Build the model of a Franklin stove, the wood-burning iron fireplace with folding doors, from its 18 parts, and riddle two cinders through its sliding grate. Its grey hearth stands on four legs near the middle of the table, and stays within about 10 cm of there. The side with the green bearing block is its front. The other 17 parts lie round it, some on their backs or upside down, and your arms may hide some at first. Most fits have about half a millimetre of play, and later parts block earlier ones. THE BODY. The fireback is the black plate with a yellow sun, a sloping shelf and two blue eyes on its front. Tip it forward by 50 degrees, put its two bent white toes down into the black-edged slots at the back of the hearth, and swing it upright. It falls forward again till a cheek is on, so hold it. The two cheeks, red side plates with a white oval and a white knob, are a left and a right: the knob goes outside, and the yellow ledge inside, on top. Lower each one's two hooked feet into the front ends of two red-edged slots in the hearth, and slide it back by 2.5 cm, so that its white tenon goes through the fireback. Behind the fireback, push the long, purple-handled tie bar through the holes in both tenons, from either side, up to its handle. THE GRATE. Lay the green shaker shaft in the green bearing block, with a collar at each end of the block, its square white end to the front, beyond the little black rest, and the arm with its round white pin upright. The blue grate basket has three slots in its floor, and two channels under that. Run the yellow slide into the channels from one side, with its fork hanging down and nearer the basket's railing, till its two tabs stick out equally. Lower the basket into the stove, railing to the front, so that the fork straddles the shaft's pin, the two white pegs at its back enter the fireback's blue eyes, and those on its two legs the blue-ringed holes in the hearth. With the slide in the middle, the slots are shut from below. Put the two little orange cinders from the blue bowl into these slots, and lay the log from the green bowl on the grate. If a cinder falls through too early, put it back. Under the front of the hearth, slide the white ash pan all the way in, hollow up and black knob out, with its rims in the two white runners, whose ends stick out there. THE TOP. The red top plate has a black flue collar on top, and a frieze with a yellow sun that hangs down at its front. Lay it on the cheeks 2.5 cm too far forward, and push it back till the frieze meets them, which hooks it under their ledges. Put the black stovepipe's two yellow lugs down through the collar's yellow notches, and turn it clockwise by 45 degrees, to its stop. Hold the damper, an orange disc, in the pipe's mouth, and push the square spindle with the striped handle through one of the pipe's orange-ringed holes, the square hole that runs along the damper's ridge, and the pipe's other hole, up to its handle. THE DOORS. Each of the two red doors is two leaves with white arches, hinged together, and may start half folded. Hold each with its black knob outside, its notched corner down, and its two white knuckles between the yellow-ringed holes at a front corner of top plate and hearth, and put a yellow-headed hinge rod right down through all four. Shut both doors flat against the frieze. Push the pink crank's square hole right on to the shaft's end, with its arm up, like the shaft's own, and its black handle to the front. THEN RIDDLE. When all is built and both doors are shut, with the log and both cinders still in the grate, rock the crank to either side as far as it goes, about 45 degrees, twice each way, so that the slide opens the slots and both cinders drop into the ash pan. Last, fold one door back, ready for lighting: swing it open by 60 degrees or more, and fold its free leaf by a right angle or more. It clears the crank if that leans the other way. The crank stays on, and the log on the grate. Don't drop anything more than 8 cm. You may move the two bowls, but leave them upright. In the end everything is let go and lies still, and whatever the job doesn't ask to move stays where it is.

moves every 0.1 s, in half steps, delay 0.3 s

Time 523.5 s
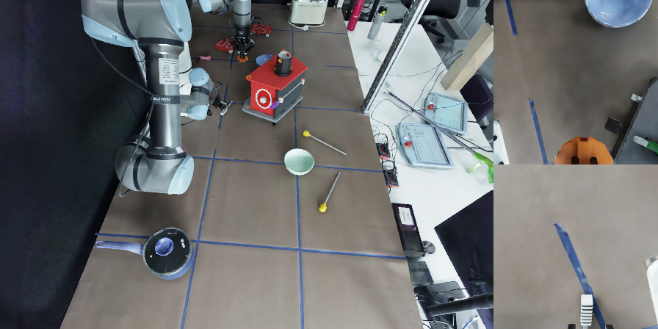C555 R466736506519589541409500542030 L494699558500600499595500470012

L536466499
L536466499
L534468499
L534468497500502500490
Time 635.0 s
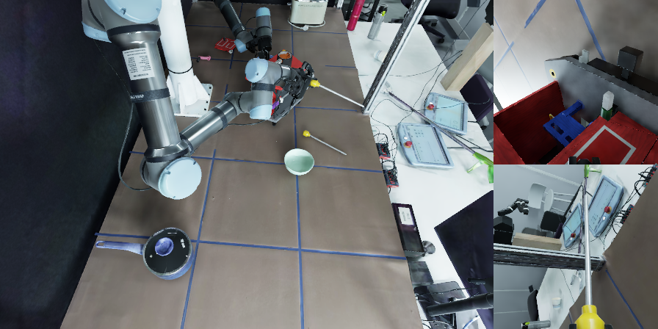C555 R567669473577547543465587466028 L525716548507556417548571552016

R488474547515508511490
R490474545515508511490
R488474545515508511490
R490474545515508511490
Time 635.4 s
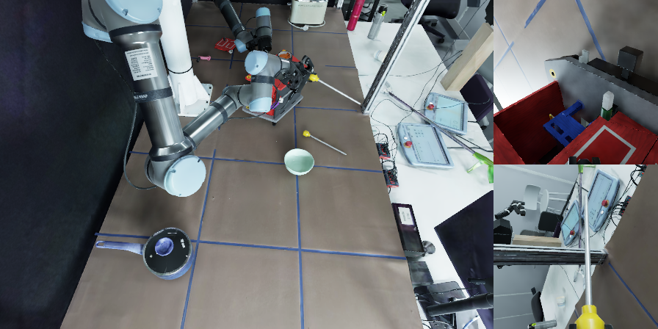C555 R566666478576548543460588473028 L525716548507556417548571552016

R488474545515508509490
R490472545515508509490
R490472545515508509490
R490472545515508511490
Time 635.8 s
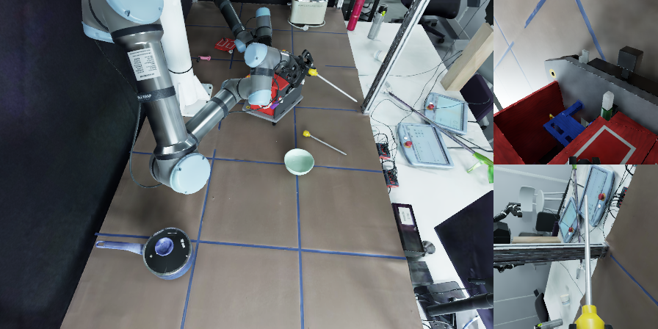C555 R565663483576549543455587480028 L525716548507556417548571552016

R488474545515508511490
R488474545515508511490
R488474545515508511490
R488474545515508511490
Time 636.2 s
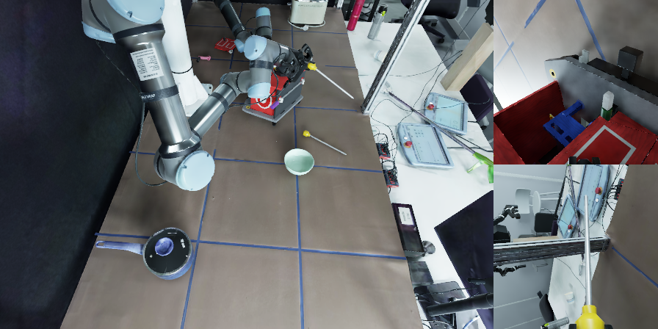C555 R564660488575549543451586487028 L525716548507556417548571552016

R488474543515508511490
R488474543515508511490
R488472543513508511490
R488472545513508513490
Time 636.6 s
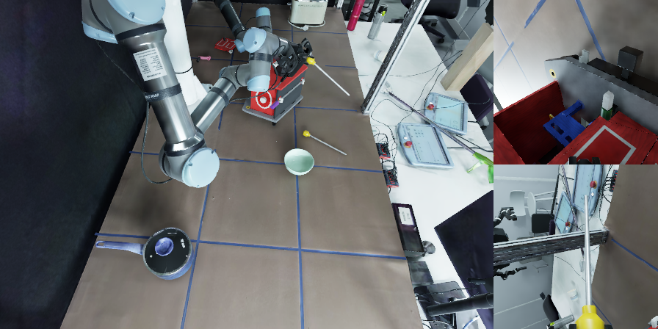C555 R564657493575550544448585493028 L525716548507556417548571552016

R488472545513508513490
R488474545513508513490
R488474545515508511490
R488474545515508511490
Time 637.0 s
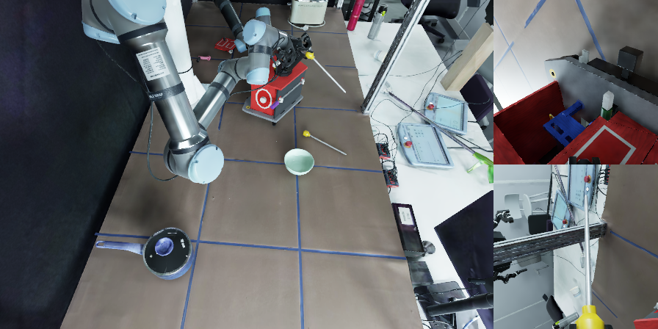C555 R562653498574551544443582500028 L525716548507556417548571552016

R488474545515508511490
R488474545513508511490
R488474545513508513490
R488474545513508513490
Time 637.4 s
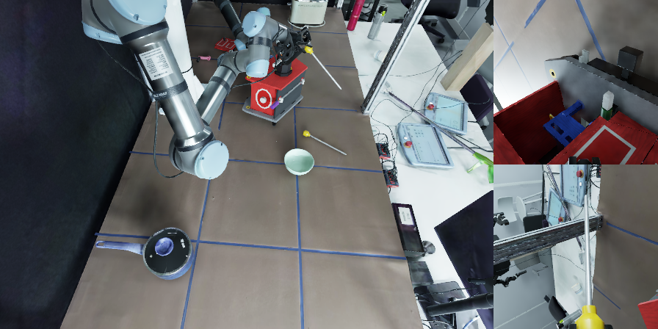C555 R561650503573552544439579507028 L525716548507556417548571552016

R488474543513506513490
R488474543513506513490
R488474543513508511490
R488474545513508511490
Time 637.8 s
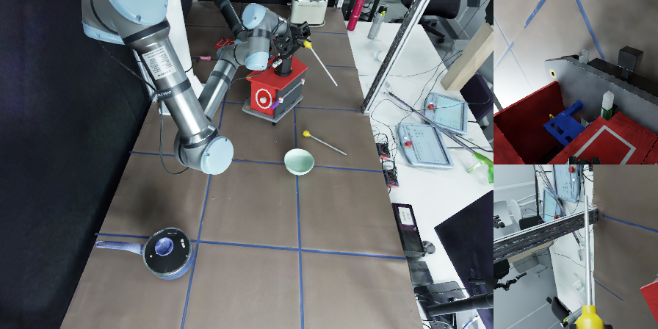C555 R561647508572553544436576513028 L525716548507556417548571552016

R486474545513508511490
R488474545513508511490
R488474545513508513490
R488474545513508513490
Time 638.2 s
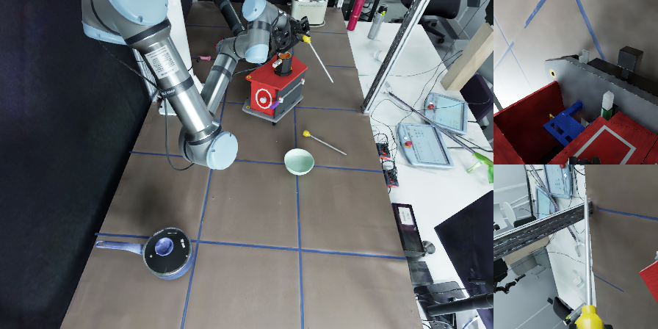C555 R560644513571554545433572519028 L525716548507556417548571552016

R486474545513508513490
R486476545513508513490
R486476545513508513490
R486476545513508513490
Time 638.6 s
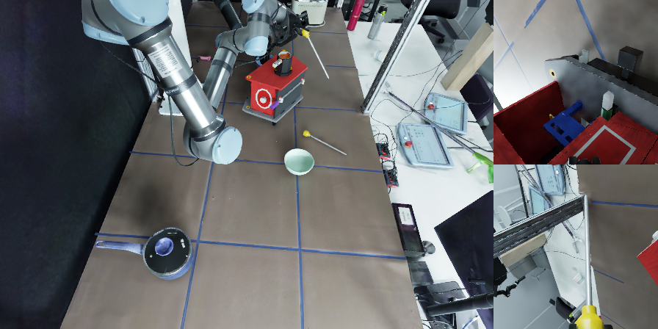C555 R559641518570555545430567525028 L525716548507556417548571552016

R488478545513508513490
R488478543513510513490
R488478545513510513490
R488478545513510513490
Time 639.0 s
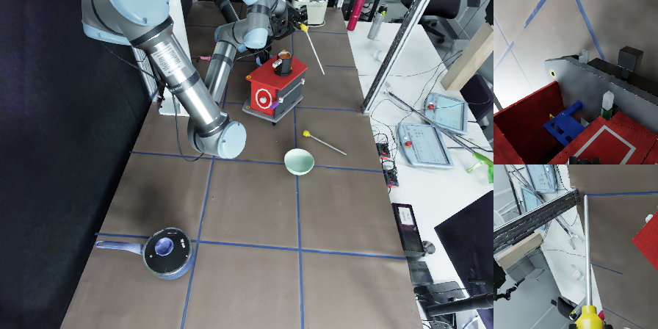C555 R557638523569557546428562531028 L525716548507556417548571552016

R488480545511510513490
R488480545511510513490
R488480545511508513490
R488480545513508513490
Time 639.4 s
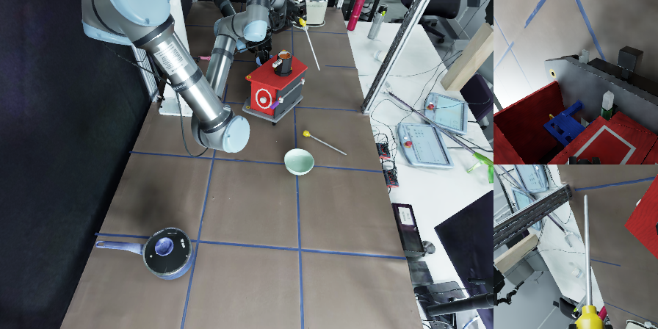C555 R556635528568558546426556537028 L525716548507556417548571552016

R488480545513510513490
R486480545513510513490
R486480545513510513490
R486480545513510513490
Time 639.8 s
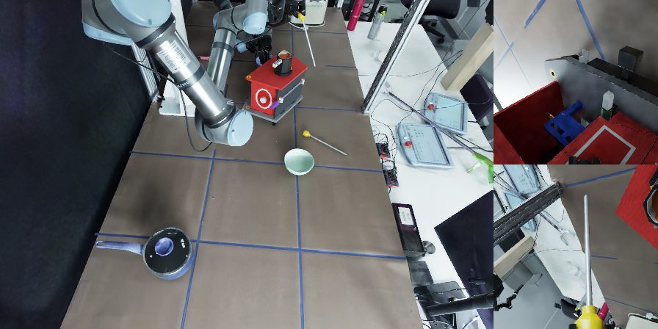C555 R555632533566559546425551542028 L525716548507556417548571552016

R488482545513510513490
R488482547513510513490
R486484547513512513490
R486484547513512513490
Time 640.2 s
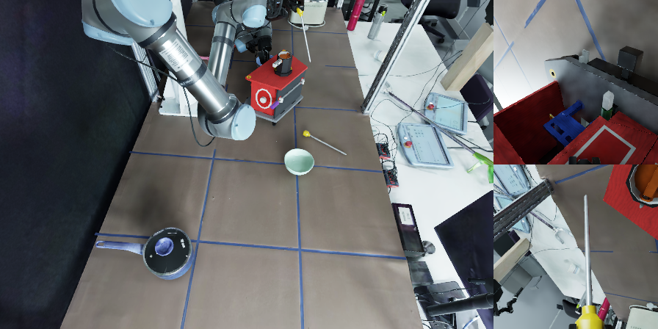C555 R554629538565560547425544549028 L525716548507556417548571552016

R486484547515512513490
R486484547515512513490
R486484547515512513490
R486488547515512515490
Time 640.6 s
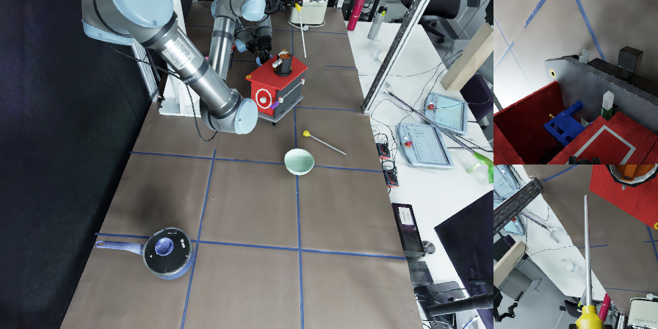C555 R552627544564560547425537555028 L525716548507556417548571552016

R486490549515512515490
R486492549515512515490
R486492549515514515490
R486494549517514515490
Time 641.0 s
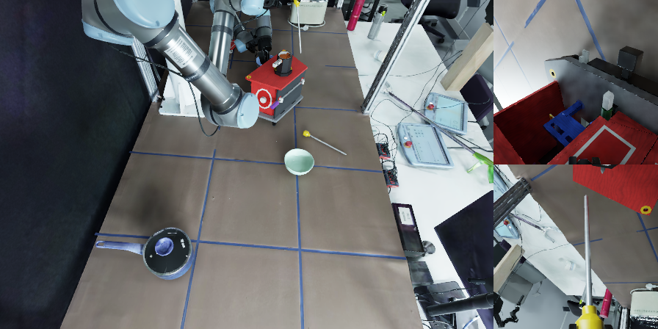C555 R551625549563561548426530560028 L525716548507556417548571552016

R486498549517516515490
R489500539515512511490
R489506537515512511490
R489510535515512511490
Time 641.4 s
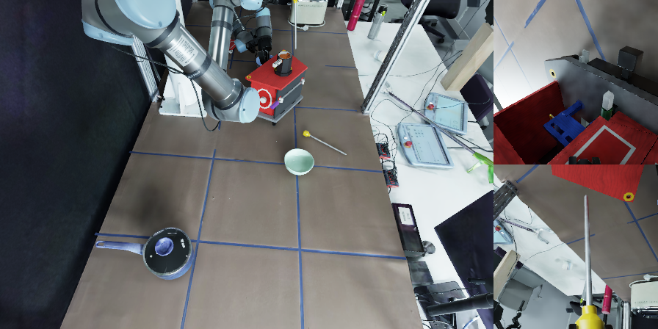C555 R550624555562562548428521566028 L525716548507556417548571552016

R491510531513510511490
R490516529513510511490
R492518525513510511490
R492522523513510509490
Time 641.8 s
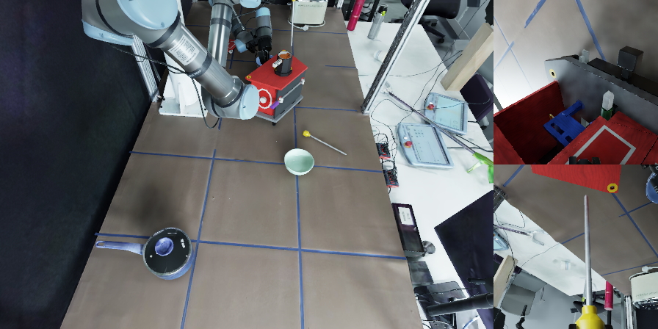C555 R549624559562561549431514571028 L525716548507556417548571552016

R493518517511508507490
R495520512508508505490
R497522508506506505490
R497524506506506505490
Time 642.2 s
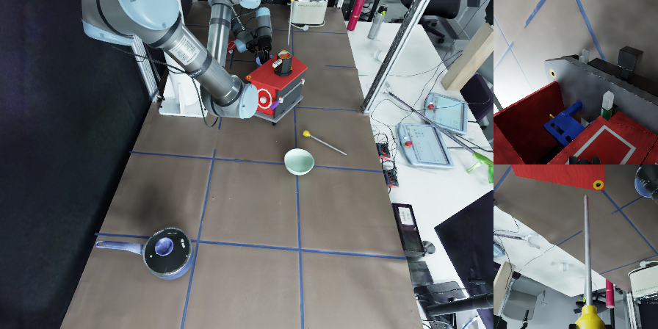C555 R548626562562562549434507575028 L525716548507556417548571552016

R496524504504504504490
R496524504504504504490
R496522502
R496520502
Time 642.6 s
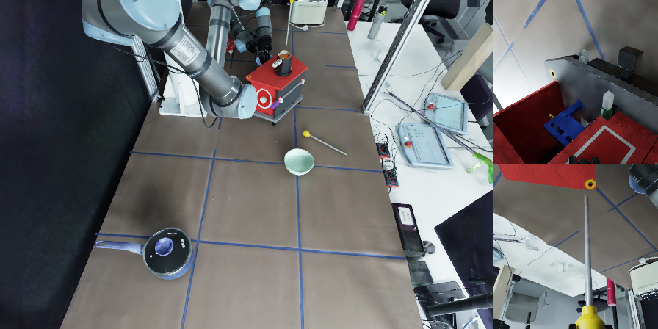C555 R548627563562561549436504576028 L525716548507556417548571552016

R498520502
R498518502
R498518502
R498516502
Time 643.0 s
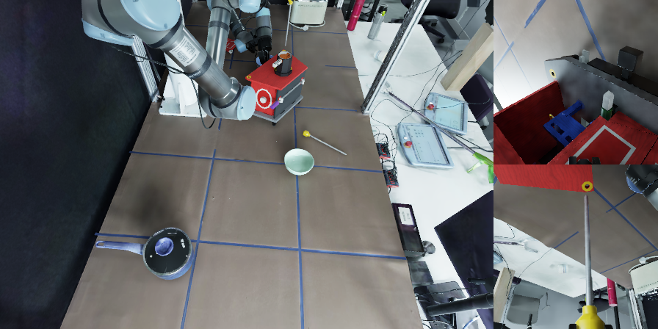C555 R548630564562561549437501577028 L525716548507556417548571552016

R498514500
R498514500
R498514500
R496514500
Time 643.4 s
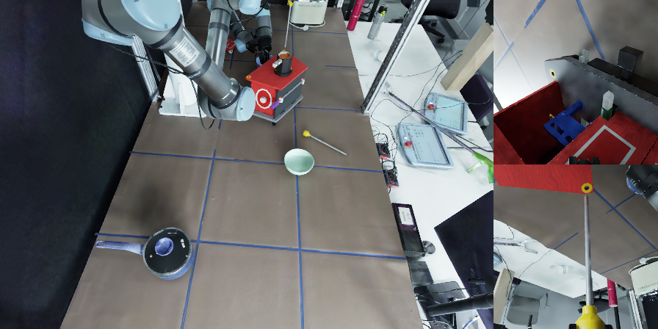C555 R548631564562561549437501578028 L525716548507556417548571552016

R496514502
R496514502
R498512502
R498512500
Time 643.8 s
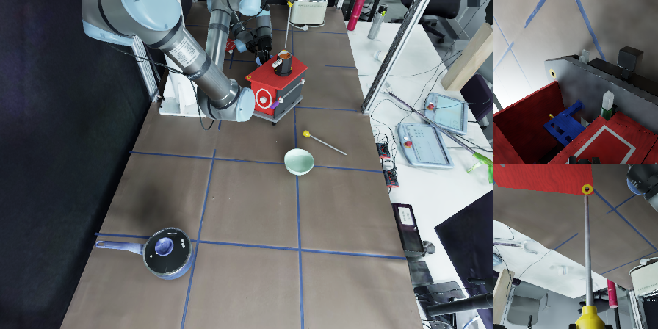C555 R548632564562561549437501578028 L525716548507556417548571552016

R498512500
R498512500
R498512500
R498510502
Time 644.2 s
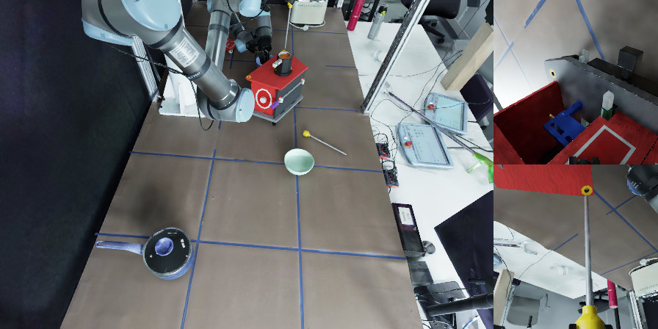C555 R548633564562561549437501578028 L525716548507556417548571552016

R496508502
R496506502
R496506500
R498504500
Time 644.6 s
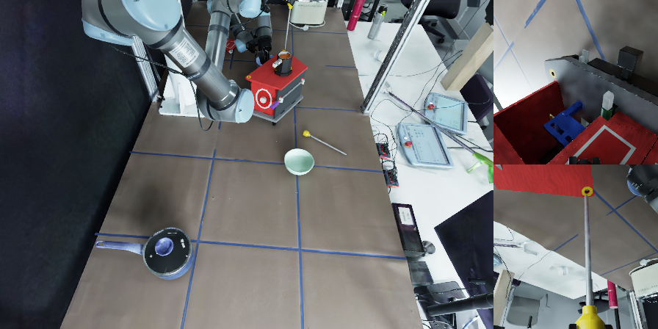C555 R548634564562561549437501578028 L525716548507556417548571552016

R498504500
hold
hold
hold
hold
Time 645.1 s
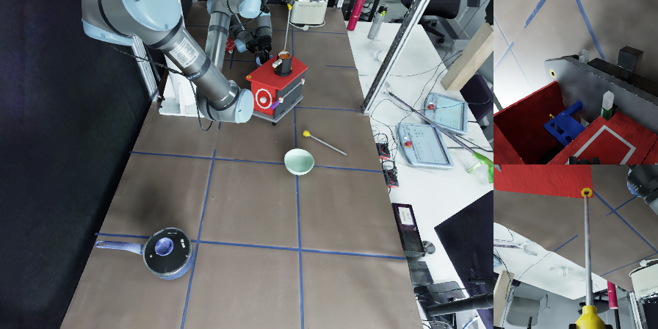C555 R547635564562561549437501578028 L525716548507556417548571552016

hold
R500500500
R500502500
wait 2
R500506500
R500508502
R500510502
R500512500
R502510500
R502510500
R502510500
R502510500
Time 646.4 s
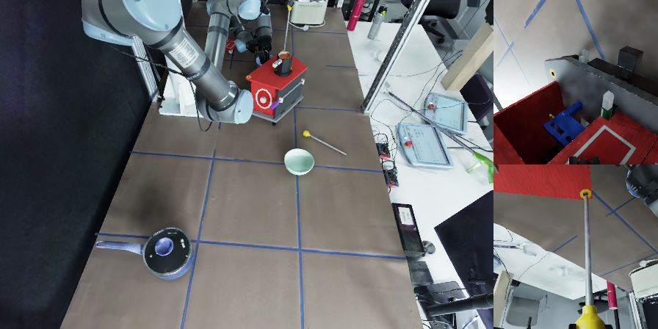C555 R547636564562561550437501577028 L525716548507556417548571552016

R500510500
R500510500
R500510500
R500510500
